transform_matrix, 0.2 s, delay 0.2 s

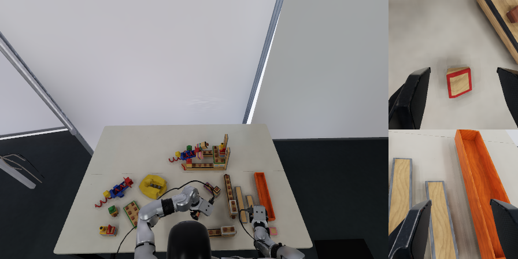R 260 -323 95, 89 -25 -39, -18 -96 21, 48. L 249 -50 79, -15 -27 -95, -82 57 -3, 58. Camera -64 -9 1015, 67 -3 -74, -4 -100 0
right matrix: 0.431 -0.176 0.885 0.260 0.120 -0.961 -0.249 -0.323 0.894 0.214 -0.393 0.095; gripper: 0.048
left matrix: -0.554 -0.818 -0.153 0.249 -0.774 0.575 -0.267 -0.050 0.306 -0.029 -0.952 0.079; gripper: 0.058

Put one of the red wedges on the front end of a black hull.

right matrix: 0.436 -0.176 0.883 0.259 0.131 -0.958 -0.255 -0.326 0.891 0.227 -0.394 0.094; gripper: 0.047
left matrix: -0.501 -0.860 0.095 0.252 -0.842 0.509 0.176 -0.048 -0.200 0.008 -0.980 0.065; gripper: 0.059
